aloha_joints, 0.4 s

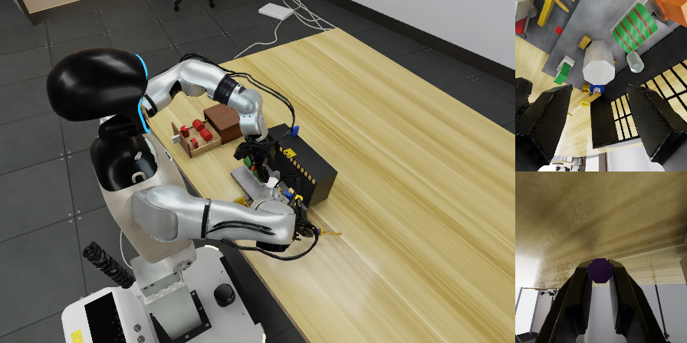R joints -74 -45 116 -8 -37 38 55, 327 -169 33, 53 -32 -79, 52 86 0, 14. L joints -97 30 -97 19 53 -57 -19, 304 4 108, 18 -19 -97, 71 70 0, 49. Camera -16 -480 790, 33 56 -76, 86 -51 0
[-1.688, 0.527, -1.697, 0.323, 0.926, -0.990, -0.326, 0.63, -1.287, -0.789, 2.028, -0.145, -0.652, 0.658, 0.965, 0.18]

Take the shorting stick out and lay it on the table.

[-1.688, 0.527, -1.697, 0.323, 0.926, -0.990, -0.326, 0.64, -1.258, -0.768, 2.036, -0.111, -0.661, 0.664, 0.945, 0.00]
